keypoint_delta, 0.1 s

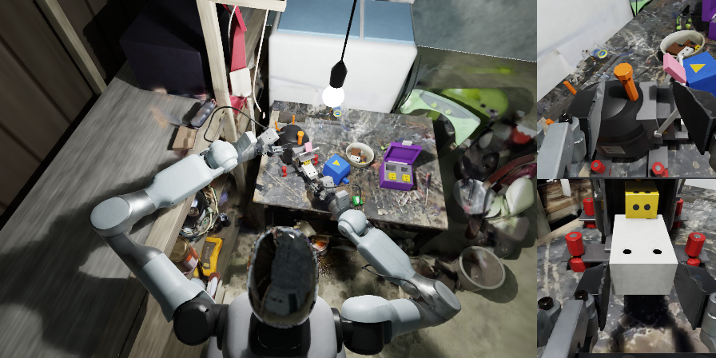R 175 1099 690, -39 28 88, 91 -1 41, 42. L 60 905 730, 71 41 57, 50 28 -82, 50. Camera 1188, -1 85 52, 100 1 0

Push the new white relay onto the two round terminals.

R494500516511500504488500494
